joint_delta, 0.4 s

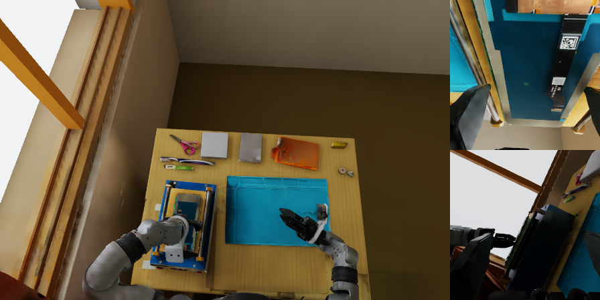R joints -21 -35 1 25 70 49 61, 294 -112 121, 46 88 12, 44 -11 -89, 81. L joints -114 92 -114 -27 32 -36 -44, 247 173 126, 34 -5 -94, 5 100 -4, 79. Camera 48 44 1086, 41 3 -91, 7 -100 0

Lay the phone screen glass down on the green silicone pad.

R500500500500500500500501 L482506502509473474479502
